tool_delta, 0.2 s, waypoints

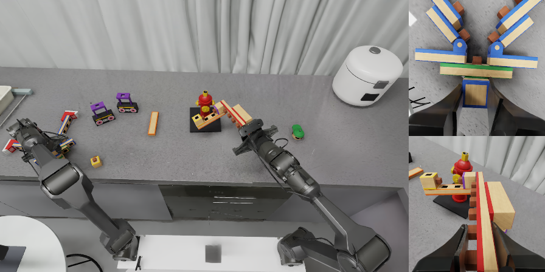R 144 668 466, -32 46 83, 86 -22 46, 27. L -585 814 455, -15 97 18, 74 -1 67, 30. Camera 870, 0 83 55, 100 0 0

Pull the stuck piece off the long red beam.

R500500500500500500473 L496500511499496500470
